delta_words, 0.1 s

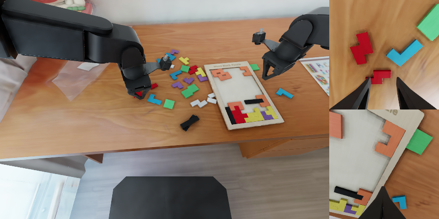R 333 364 335, 0 100 0, 84 0 54, 0. L -83 381 286, 0 100 0, 35 0 -94, 40. Base. Camera 409, 0 87 50, 100 0 0

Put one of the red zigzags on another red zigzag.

R right 0 L left 2 down 2 away 3 ccw 1 open 3 B500500500
